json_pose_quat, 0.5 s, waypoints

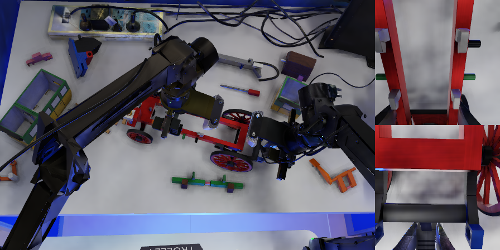R 260 -236 46, 9 36 -93, 95 -32 -3, 22. L 334 -16 85, -1 0 -100, -95 32 1, 64. Camera -4 10 856, 38 -7 -92, -4 -100 6
{"right": {"position": [0.260, -0.236, 0.046], "rotation": [0.122, -0.799, -0.572, -0.141], "gripper": 0.022}, "left": {"position": [0.334, -0.016, 0.085], "rotation": [0.003, 0.583, -0.812, -0.003], "gripper": 0.064}}

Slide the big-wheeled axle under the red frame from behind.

{"right": {"position": [0.266, -0.223, 0.045], "rotation": [0.116, -0.799, -0.573, -0.139], "gripper": 0.000}, "left": {"position": [0.335, -0.016, 0.085], "rotation": [0.003, 0.583, -0.812, -0.002], "gripper": 0.023}}
